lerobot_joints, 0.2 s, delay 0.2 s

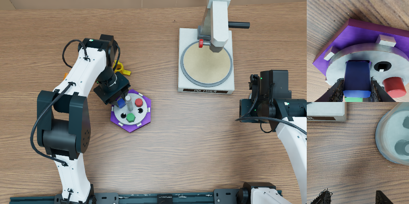R joints -1 72 52 -52 2 1, 263 -265 124, 31 -4 -95, -6 -100 2, 42. L joints -10 120 91 -75 15 -48, 327 145 64, -27 -22 -94, 63 -78 1, 25. Camera 26 45 903, 33 -1 -94, -3 -100 1
{"right_j1.pos": -1.0, "right_j2.pos": 72.4, "right_j3.pos": 52.1, "right_j4.pos": -52.0, "right_j5.pos": 1.6, "right_j6.pos": 0.8, "right_grip.pos": 47, "left_j1.pos": -10.2, "left_j2.pos": 119.9, "left_j3.pos": 91.4, "left_j4.pos": -74.9, "left_j5.pos": 15.1, "left_j6.pos": -47.6, "left_grip.pos": 28}

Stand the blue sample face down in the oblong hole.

{"right_j1.pos": -1.0, "right_j2.pos": 72.4, "right_j3.pos": 52.1, "right_j4.pos": -52.0, "right_j5.pos": 1.6, "right_j6.pos": 0.8, "right_grip.pos": 47, "left_j1.pos": -10.1, "left_j2.pos": 120.0, "left_j3.pos": 88.9, "left_j4.pos": -71.7, "left_j5.pos": 15.0, "left_j6.pos": -47.5, "left_grip.pos": 0}
